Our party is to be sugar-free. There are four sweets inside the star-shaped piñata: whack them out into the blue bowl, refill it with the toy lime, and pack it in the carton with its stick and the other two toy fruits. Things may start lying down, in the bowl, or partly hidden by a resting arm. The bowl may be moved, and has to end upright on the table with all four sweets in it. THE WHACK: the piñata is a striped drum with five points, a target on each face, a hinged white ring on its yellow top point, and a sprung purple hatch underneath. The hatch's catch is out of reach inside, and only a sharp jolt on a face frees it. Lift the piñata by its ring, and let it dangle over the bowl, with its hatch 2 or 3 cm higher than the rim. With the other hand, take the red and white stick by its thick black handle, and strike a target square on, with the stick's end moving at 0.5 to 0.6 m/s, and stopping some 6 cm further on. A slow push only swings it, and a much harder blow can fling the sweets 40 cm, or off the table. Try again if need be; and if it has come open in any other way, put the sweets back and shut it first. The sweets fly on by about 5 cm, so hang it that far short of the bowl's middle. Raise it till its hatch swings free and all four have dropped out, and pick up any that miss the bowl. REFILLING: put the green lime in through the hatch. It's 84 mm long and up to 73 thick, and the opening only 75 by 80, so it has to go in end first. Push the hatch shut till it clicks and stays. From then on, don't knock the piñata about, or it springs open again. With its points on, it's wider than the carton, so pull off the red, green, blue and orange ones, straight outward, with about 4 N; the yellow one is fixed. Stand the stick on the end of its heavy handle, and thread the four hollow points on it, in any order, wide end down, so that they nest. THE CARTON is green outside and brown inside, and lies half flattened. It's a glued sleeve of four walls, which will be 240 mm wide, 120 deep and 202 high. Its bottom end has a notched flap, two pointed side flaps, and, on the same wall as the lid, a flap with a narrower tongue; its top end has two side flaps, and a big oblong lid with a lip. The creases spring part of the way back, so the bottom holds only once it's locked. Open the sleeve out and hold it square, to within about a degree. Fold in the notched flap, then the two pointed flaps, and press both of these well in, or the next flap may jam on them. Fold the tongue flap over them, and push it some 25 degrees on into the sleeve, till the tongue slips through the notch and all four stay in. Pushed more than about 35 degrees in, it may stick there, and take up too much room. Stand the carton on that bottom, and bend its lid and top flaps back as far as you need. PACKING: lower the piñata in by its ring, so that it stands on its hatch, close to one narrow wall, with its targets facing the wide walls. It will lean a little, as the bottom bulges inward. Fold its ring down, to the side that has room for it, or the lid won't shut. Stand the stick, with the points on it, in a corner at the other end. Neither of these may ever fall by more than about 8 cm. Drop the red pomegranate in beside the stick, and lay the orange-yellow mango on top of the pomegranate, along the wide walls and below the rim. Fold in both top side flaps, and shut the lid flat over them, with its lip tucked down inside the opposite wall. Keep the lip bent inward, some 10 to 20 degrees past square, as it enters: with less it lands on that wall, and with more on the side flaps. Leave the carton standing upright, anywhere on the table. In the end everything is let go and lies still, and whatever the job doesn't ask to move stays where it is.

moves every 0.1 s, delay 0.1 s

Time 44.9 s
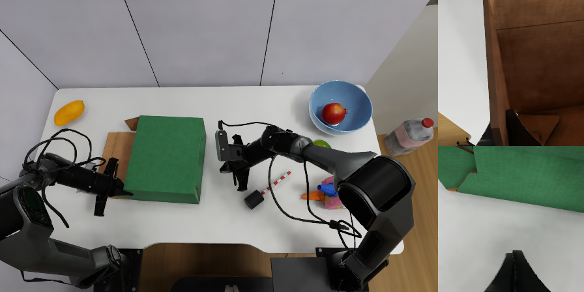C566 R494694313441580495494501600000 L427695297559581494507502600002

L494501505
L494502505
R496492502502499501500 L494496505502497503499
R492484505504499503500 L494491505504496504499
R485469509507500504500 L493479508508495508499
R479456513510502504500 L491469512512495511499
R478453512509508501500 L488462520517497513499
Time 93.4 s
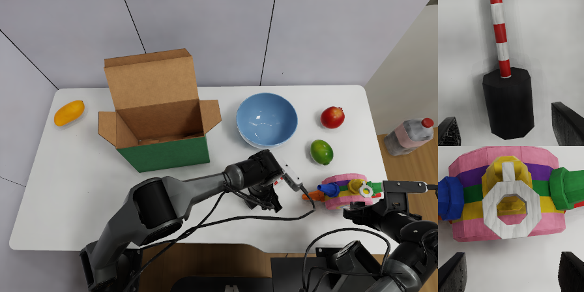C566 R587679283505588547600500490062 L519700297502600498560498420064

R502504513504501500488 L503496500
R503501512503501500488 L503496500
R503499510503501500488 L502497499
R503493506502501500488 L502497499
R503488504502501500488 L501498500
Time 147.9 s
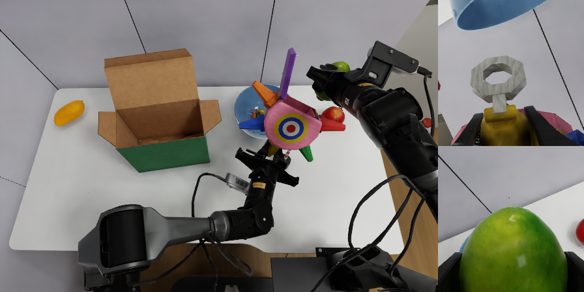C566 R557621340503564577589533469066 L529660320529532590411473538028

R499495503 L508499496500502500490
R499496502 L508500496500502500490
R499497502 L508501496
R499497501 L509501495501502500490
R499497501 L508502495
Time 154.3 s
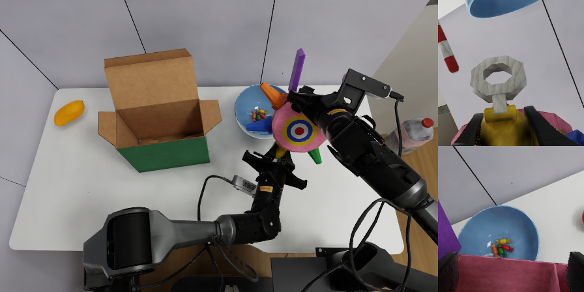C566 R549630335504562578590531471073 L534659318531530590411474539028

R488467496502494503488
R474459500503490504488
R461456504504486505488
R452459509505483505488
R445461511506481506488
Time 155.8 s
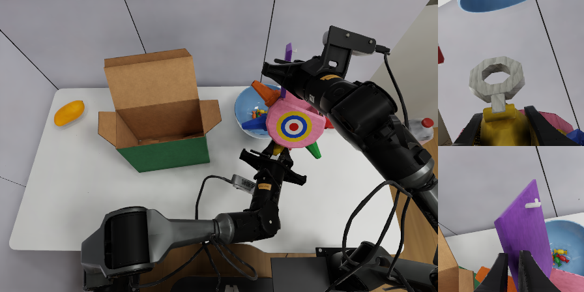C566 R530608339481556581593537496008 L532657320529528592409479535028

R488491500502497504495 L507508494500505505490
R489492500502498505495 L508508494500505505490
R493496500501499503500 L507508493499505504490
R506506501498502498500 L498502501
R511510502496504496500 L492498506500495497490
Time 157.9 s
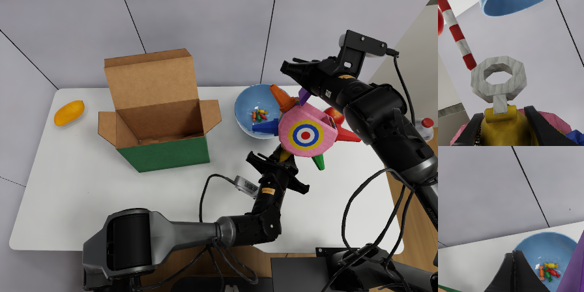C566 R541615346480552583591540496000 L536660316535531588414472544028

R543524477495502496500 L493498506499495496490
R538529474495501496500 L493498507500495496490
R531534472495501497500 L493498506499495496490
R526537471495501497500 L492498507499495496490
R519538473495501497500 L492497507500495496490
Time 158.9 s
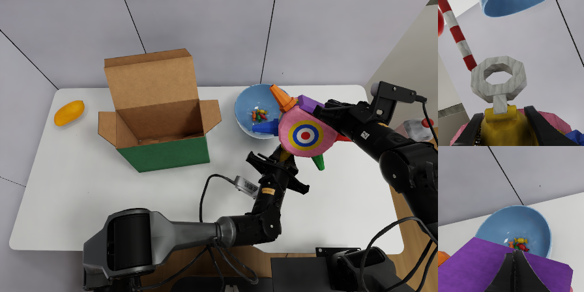C566 R556630331480553582591541496000 L536660316535531588414472544028

R506522488496502496500 L493496506499495496490
R507521489495502496500 L493497506500495497490
R508521490494502496500 L493496507500495496490
R508521490493501496500 L493495507499495496490
R511515493493501496500 L492494507499495496490
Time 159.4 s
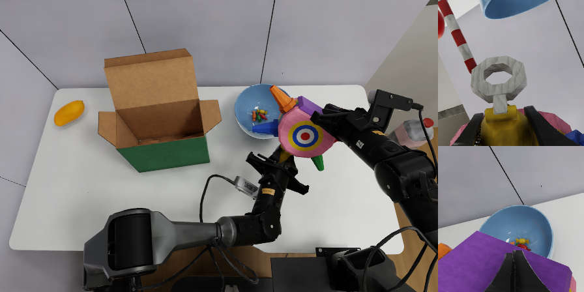C566 R555631329480551584591541497000 L536661316535531588415472544028

R513511496492501496500 L493494507500495496490
R516503500492501496500 L493494507500495496490
R519496503493501497500 L493494507500495495490
R517498503493501497500 L493494507500495495490
R514503501493500497500 L493494507500495495490
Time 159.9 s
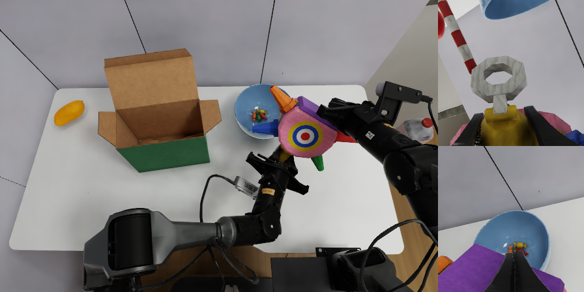C566 R558627331480551584591541497000 L536661316535531588415472544028

R510509498492500497500 L493494507500495496490
R508513495492501497500 L493494507500496496490
R506515494493501497500 L493494507500496496490
R507515494493501497500 L492494507500495496490
R507515494493501497500 L493494506500495496490
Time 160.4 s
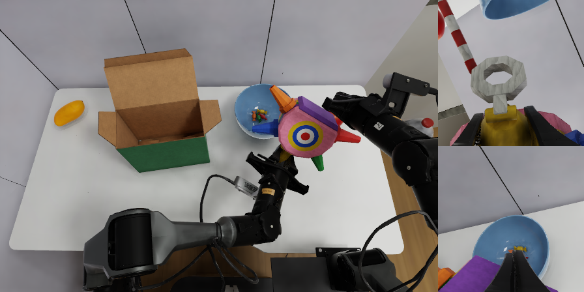C566 R559625333480551584591541497000 L536661316535531588415472544028

R507515494493501497500 L493494507500495496490
R506515494493500497500 L492494507499495495490
R506515494493500497500 L493494507499495495490
R506515494493500497500 L493494506500495496490
R507515494493501497500 L493494506500496496490
R507515494493501497500 L493494507499495495490
R507515494493501497500 L493494507499495495490
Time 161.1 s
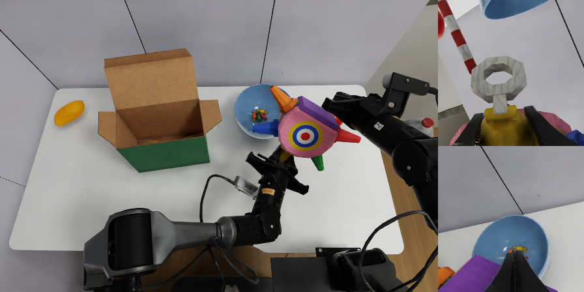C566 R559625332480551583591540498000 L536661316535531588415472544028

R507515494493501498500 L493494507500495496490
R507515494493501498540 L491494507500497498490
R507515494493501498540 L489494507500499500490
R507515494493501497538 L484494507500504505490
R507515494493501497518 L481495506500508510490
R507515494493501497505 L479495507501511513490
R506515494493501498500 L479495507502513514490
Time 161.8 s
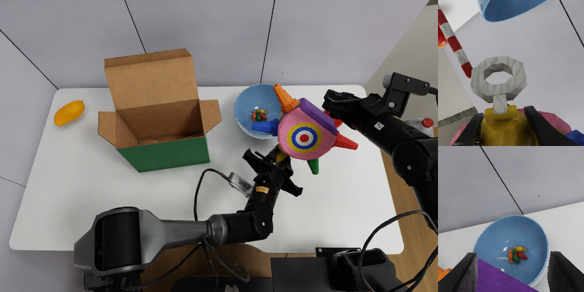C566 R559625332480551583591541497049 L533660316539534585422464551028

R506515494493501498500 L478496507503514514490
R506515494493501497500 L478496506503514514490
R506515494493501497500 L478496506503514514490
R506515494493501498500 L478496506504514514490
R507515494493501497500 L477496506504515513490
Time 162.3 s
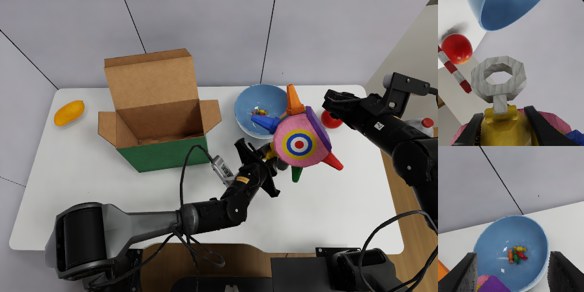C566 R559625333480551583591541497049 L526660316550541576447445565028

R507515494493501497500 L477496505505515513490
R503516490493500497500 L476496505505515513490
R500516487493499497500 L476496505506515513490
R492517476492498496500 L477496504506514511490
R485518465492496495500 L478496504505513510490
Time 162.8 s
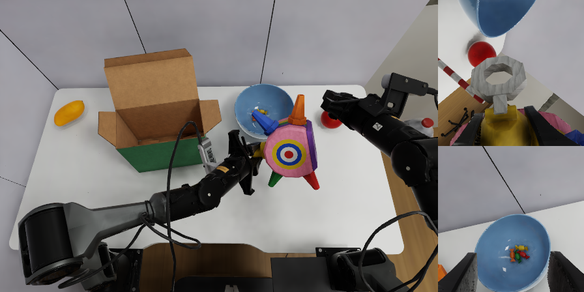C566 R557625332479551583591541498049 L519659316559547565479431570028

R489519466492497496500 L482497504503509507490
R490520465493496495500 L483497504503508506490
R488520464495495495500 L482497505503508506490
R486520462495494494500 L481497504503508506490
R487518463497494495500 L480496504504509506490
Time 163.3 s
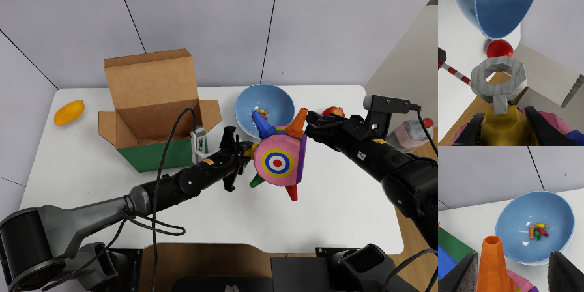C566 R546625319469552580591540509049 L513659316565551557502425566028

R487518464498493495500 L480496504504510505490
R489517467500493495500 L480496504504509505490
R490517468501492496500 L479496503504510504490
R490516470503492497500 L478496503505511504490
R493515475503494497500 L480496503504510503490
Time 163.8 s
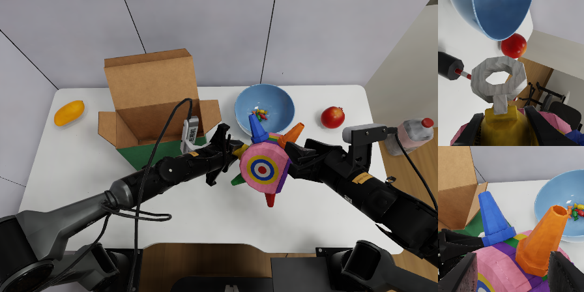C566 R533627304453548574587542528049 L506658317569554548523420556028

R492513477505494498500 L479494502504510502490
R493511480506494499500 L477494502504510501490
R496511486506496499500 L479494502504510501490
R501510492505499499500 L479492500505512500490
R504509497505501498500 L479490500505512499490
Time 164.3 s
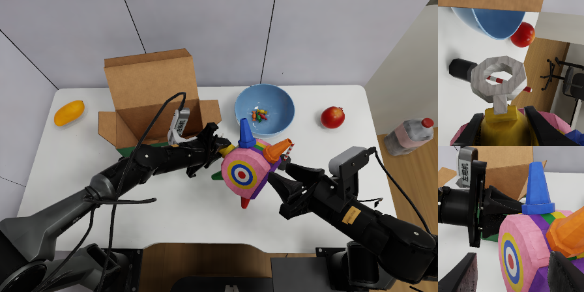C566 R523627290436539566576545547049 L497657317573555540539418541028

R508509503504503497500 L483491500504509498490
R512509508503506496500 L489488499505511497490
R515509511503507495500 L493486499506512496490
R515508512503508495500 L497486499504510495490
R516509513503508495500 L502485502503508495490
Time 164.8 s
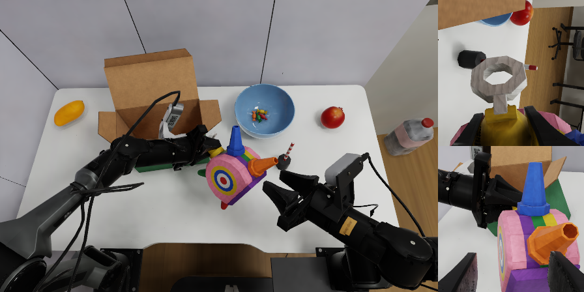C566 R520627287432537563572546552049 L492655316580553530548415522028

R516509514502508495500 L505485504502506494490
R516509514502508494500 L506486504502506494490
R515508513502507495500 L505487504501506494490
R515508512502507495500 L506487504501505494490
R514508512502507495500 L506487504500504494490
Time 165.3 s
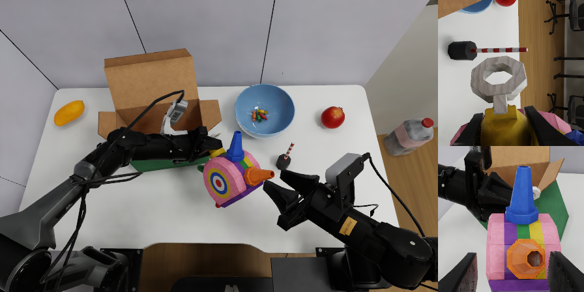C566 R520627287432536564573545551049 L493653315584550521549413508028

R514508511502507495500 L504489504499501494490
R514508511502507495500 L502490505497498495490
R514508512502507495500 L501491506496497495490
R515508513502508495500 L501491506496496495490
R515508512502507495500 L501492506496496495490
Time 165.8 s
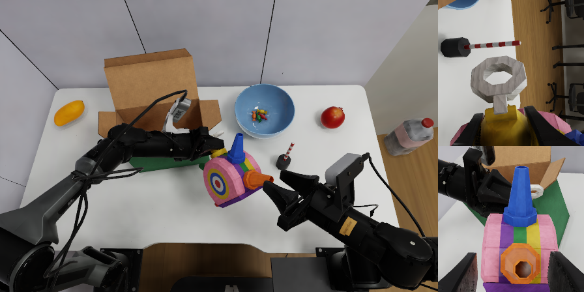C566 R520627287432536564573546552049 L494652315586548518549413503028

R515508512502507495500 L501492506496496495490
R515508512502507495500 L501492506496496495490
R515508512502507495500 L501492506496496495490
R515508512502507495500 L501493506496496495490
R515508512502507495500 L501492506496496495490
R515509512502507495500 L500493505496496496490
R513508511502507495500 L500494504496497497490
R509505508502505496500 L500494504496497497490
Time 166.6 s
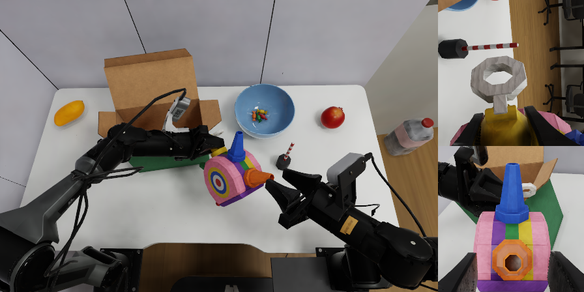C566 R522628288434537565575544550049 L494651315586547518548412504028

R507503506502504497500 L500494503497497497490
R505503505501503498500 L500496503497497497490
R505503505501503498500 L500496503497497497490
R504503504 L500496503497497497490
R504503504 L500496503497497497490
R504503504 L500496503497497497490
R504503504 L500496503497497497490
R504503504 L500496503497497497490
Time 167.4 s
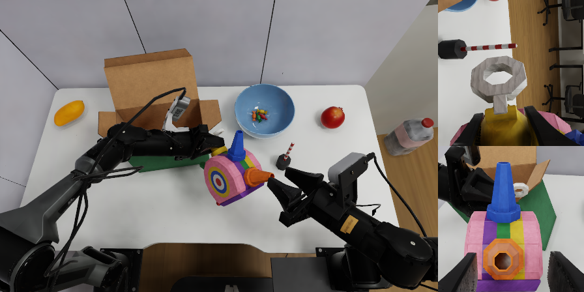C566 R523628289436538567576543549049 L495650315586547518547412504028

R504503504 L500497503497498498490
R504503504 L499498502498498499490
R504503505501503498500
R504503505501502498500
R504503504
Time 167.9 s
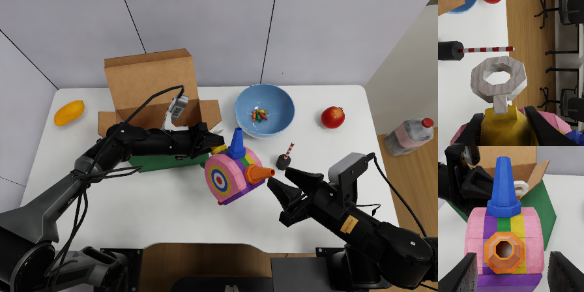C566 R523628289436538567576543549049 L495650316587546519546411507028

R504503504
R503503503
R503503502
R503503502
R503503502
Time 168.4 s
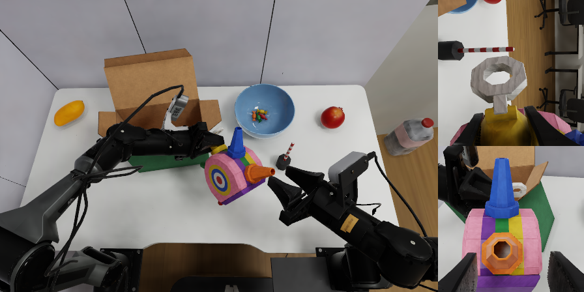C566 R523628289436538567577542549049 L494650316587546519545411508028

R501504501500501500500
R499505500501500501500
R493507500501498502500
R489507501502497503500
R486507505503497503500
R486508509502498502500
R489509510
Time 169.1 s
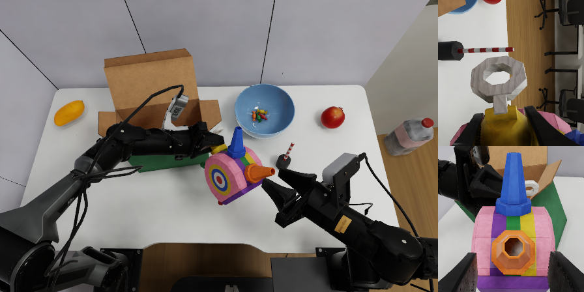C566 R520630289432534565572545552049 L494650316587546519545411507028

R491509509
R493509509
R494509509501501497500
R494509509501501496500
R496509507501501496500
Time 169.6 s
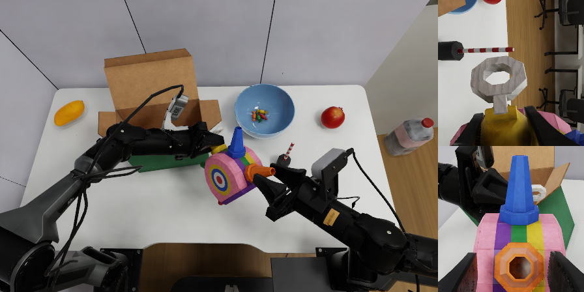C566 R516631292431532564571546553049 L494650316587546519545411507028

R496508508500502496500
R496507508500502496500
R498505507501502496500
R499502506501502498500
R500500505
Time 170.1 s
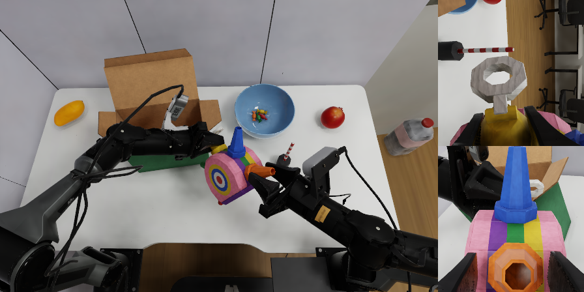C566 R514634294432535564573544553049 L494650316587546519545411507028

R500500504
R501500504
R501500504
R501500504
R501500504
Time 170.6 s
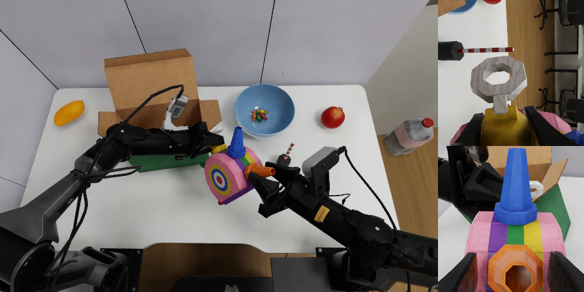C566 R514634294432535565573544553049 L494650316587546519545411507028

R501500504
R501500504
R501500504
R500500503
R500501502
R501501502
R501501502
R501501501
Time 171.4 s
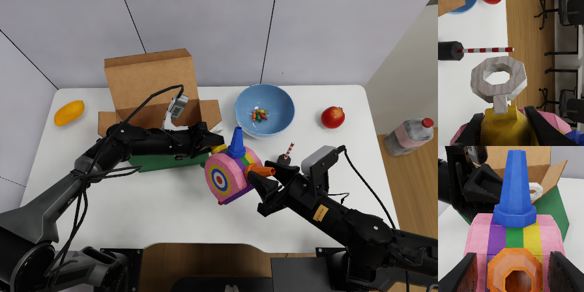C566 R514634294433535565573543552049 L494650316587546520545411507028

R501501501
R501501501
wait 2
R501501501
hold
R501500501500500499460
R501500500500500499460
R501500500500500499465
R501501500499500500475
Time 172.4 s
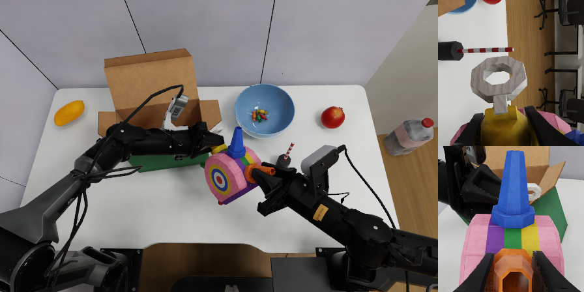C566 R514634295433535566574542553026 L494650316587546520545411507028

R501501500499500500475
R501501500499500500475
R501499500
R501497500
R503491499500501500490
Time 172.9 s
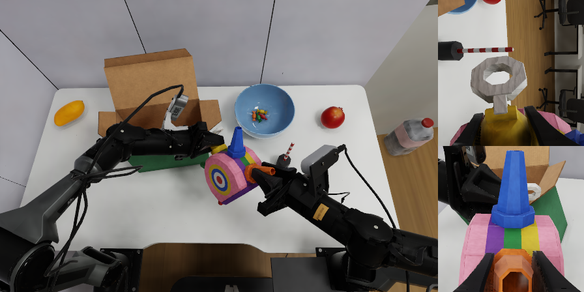C566 R514634295433535565574542553026 L494650316587546519545411508028

R504487499
R505483498500501499490
R506480498 L500503501
R506478498500501499490 L499505501
R506477497 L498506501
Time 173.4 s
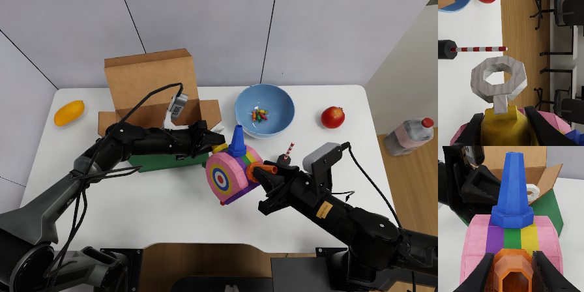C566 R515631294435538566576540551026 L495648316588544519543410509028

R506475497501501500490 L498506501
R505475497 L499506500
R506480497 L500505498
R507482496500500499490 L500505498
R506482496 L500504498
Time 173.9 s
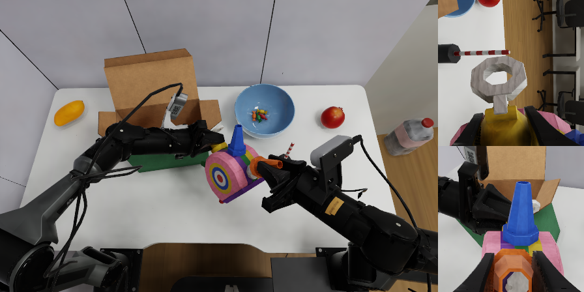C566 R516622294437538567577539551026 L495648317587545521544411507028

R506483496 L500504498
R505487497500500499490 L500504498
R505490497 L500504498
R504495497 L500504498
R503497498 L500504498
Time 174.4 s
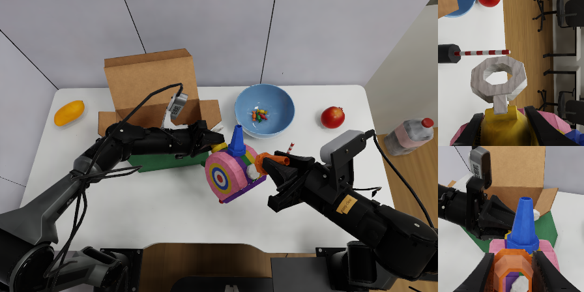C566 R518616293437538568578538550026 L495648317587545521545411507028

R502498498 L500504498
R502498498 L500504498
R502498498 L500503498
R502498498 L500504498
R502498498 L500504498
R502498497 L500503498
R502498498 L500503498
R502498498 L500504498
R502498498 L500503498
R502498498 L500503498
R502498498 L500503498
R502498498 L504506496501503501490
R502498498 L507509494503505502490
R502498498 L514515490508509504490
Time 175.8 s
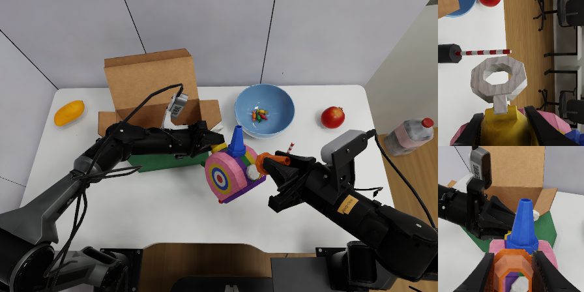C566 R518615293438538568578537551026 L495649317587545520545411506028

R502498498 L521520485511512505490
R505503502499501499490 L526523483515515506490
R508508505499501496490 L527524482516515506490
R513518513499503491490 L526521484516514505490
R516527519498504487490 L524519485514513505490
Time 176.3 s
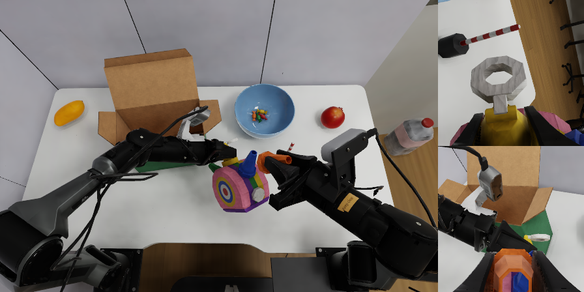C566 R519617295440540569580535549026 L503657311586550513552417480028

R513526517498503488490 L518515489511510503490
R511530517497502487490 L514511491508508502490
R512533519496501486490 L511508493506506501490
R513536521496501485490 L510507493505505501490
R513536521495501486490 L508504495503503501490
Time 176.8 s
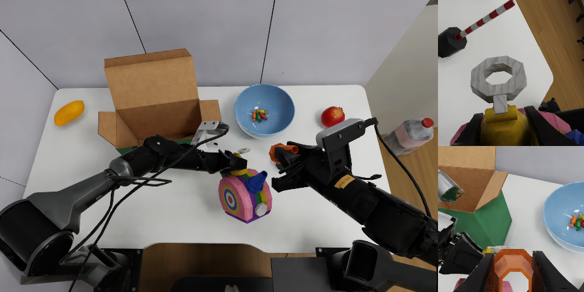C566 R527627304454553571588521542026 L508663307585553509552423462028

R513536522494501488490 L505502496
R514536523493501488490 L503501497
R508526515495500492490 L503500498
R508525515495500494490 L503500498
R511529518494500494490 L503500497
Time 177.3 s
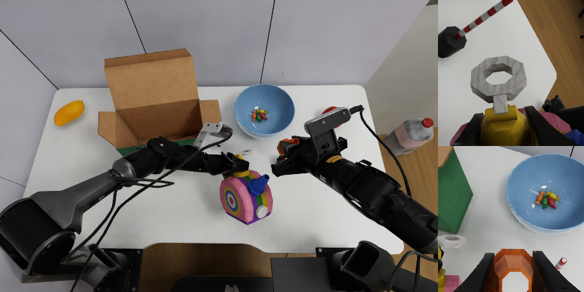C566 R533640313467566567592507538026 L509664307584553509552425459028

R514533522493500493490 L503500497
R509525515495500495490 L503500498
R508523514495500497490 L503500498
R508520514495500498490 L502500498
R508521514495499498490 L503500498
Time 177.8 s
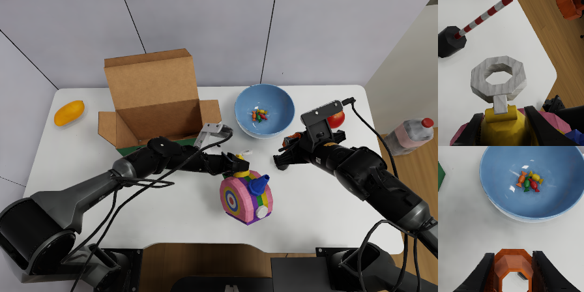C566 R538651320475574562593501536026 L509664307584553509552425459028

R506518512496499498490 L503500498
R505514510 L502500498
R503510508499500500490 L502499498
R502508507499500501490 L503499498
R502508505498501501490 L503499498
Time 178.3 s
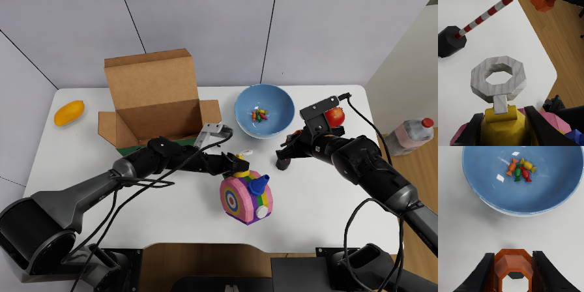C566 R541658324477579558593500537026 L509664307584553509552425459028

R502507505 L502499498
R502507506499500501490 L502499498
R502506506 L503499498
R501505505499500501490 L503499498
R499502503 L502499498
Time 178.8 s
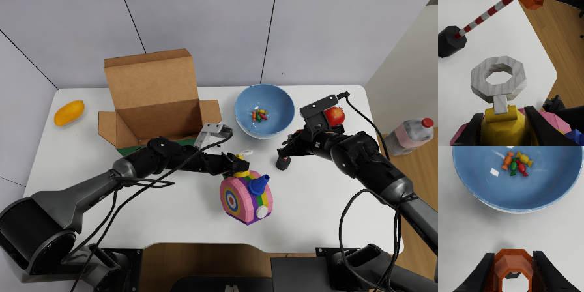C566 R543661326478580555593499537026 L509664307584553509552425459028

R499501502 L502499498
R499499502 L503499498
R499498502 L503499498
R498498502 L502499498
R498498502 L503499498
